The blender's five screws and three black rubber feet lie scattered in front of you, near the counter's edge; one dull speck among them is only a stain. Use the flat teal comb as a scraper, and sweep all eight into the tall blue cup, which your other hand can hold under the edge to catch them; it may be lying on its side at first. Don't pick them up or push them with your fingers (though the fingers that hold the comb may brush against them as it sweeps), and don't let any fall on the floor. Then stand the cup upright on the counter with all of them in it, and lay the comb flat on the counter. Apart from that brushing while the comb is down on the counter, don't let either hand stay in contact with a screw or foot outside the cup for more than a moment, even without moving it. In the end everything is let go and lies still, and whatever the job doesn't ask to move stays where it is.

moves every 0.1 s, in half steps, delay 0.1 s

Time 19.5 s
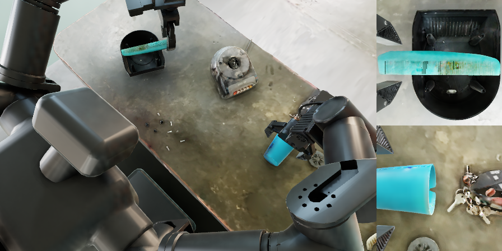C568 R580706312506600507575500434103e550597248 L483696410492600497472500596059e440597373

R499506502
R499506502 L501502498
R497506500
R497506500 L500502500
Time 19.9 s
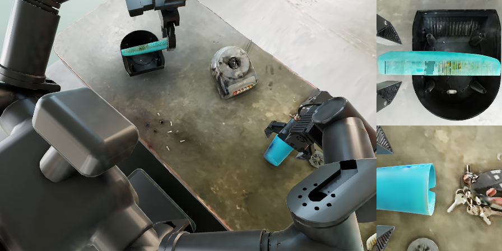C568 R580707313506600507575500434103e550597248 L483697410492600497472500596059e440597374

R500506500
R500506500 L500502500
R500506500
R499506502 L500502500
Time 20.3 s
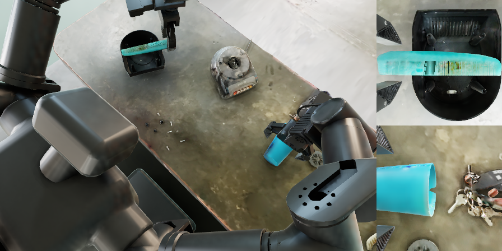C568 R580708312506600507575500434103e550598248 L483697410492600497472500596059e440597374

R499506502
R499506502 L500502500
R499506502
R500506500 L500502500
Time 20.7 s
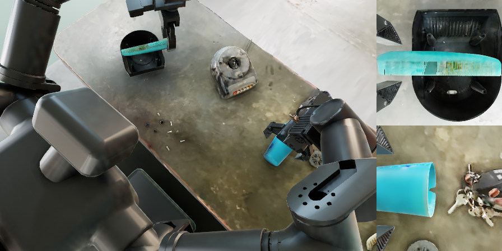C568 R580709312506600507575500434103e550598248 L483697410492600497472500596059e440597374

R500506500
R499506502 L500502500
R497506500
R497504500
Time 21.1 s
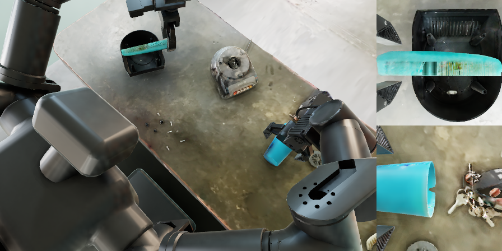C568 R580710312506600507575500434103e550599248 L483697409492600497472500596059e441597374

hold
hold
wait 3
R500500500500502500460 L500502500500500500460
R500500500500502500460 L500502500500500500460
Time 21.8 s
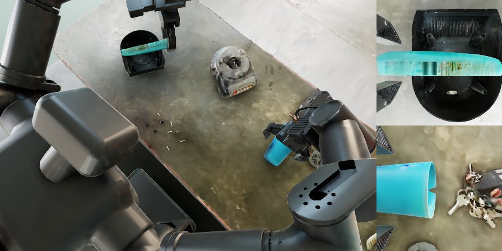C568 R580710313506600508575500434101e551599248 L484698409492600497472500596054e441597374

R500500500500500500460 L500500500499500502460
R500500500500500500460 L500500500500500500463
R500500500500500500460 L499500502502500501463
R500500500500502500460 L498500499500500500463
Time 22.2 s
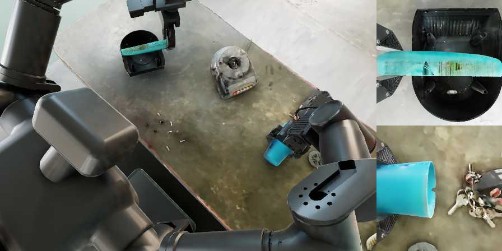C568 R580710313506600508575500434067e551599248 L484698410492600497472500596038e441597374

R500500500500502500460
R501500498500500500460
hold
hold
